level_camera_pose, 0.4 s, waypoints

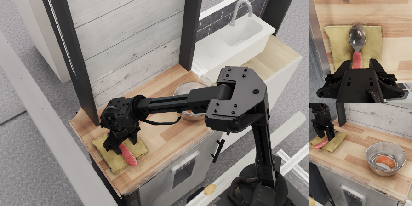R -75 668 331, 6 100 1, 81 -5 59, 34. Camera 707, 0 83 56, 100 0 0
R481667333506600501581495559034

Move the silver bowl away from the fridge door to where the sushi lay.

R490657340507599508579490560035
